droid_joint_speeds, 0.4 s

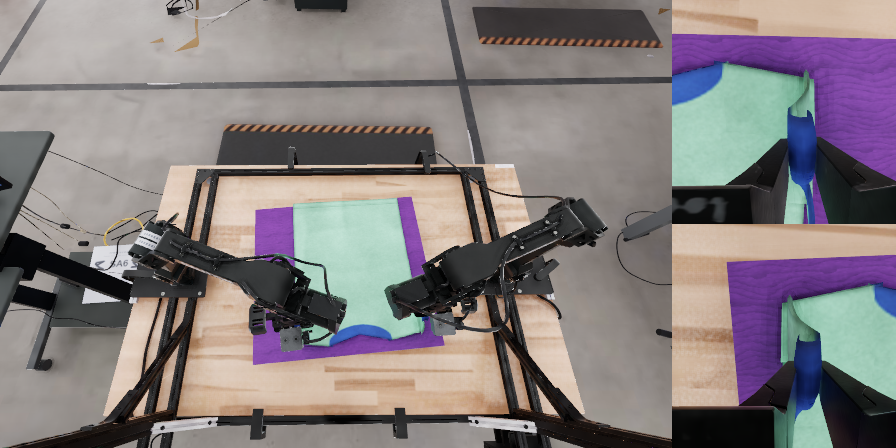R joints 22 91 80 -74 -8 -71, -131 -194 176, -16 1 -99, -6 100 2, 12. L joints -20 111 104 -77 9 62, -158 103 177, -17 -3 -99, -13 99 -1, 11. Camera -253 8 928, 42 0 -91, -1 -100 -1

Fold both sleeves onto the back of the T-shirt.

[-0.05, 0.27, 0.18, -0.02, 0.00, 0.07, 1.00, 0.06, 0.29, 0.30, -0.13, 0.03, -0.06, 1.00]
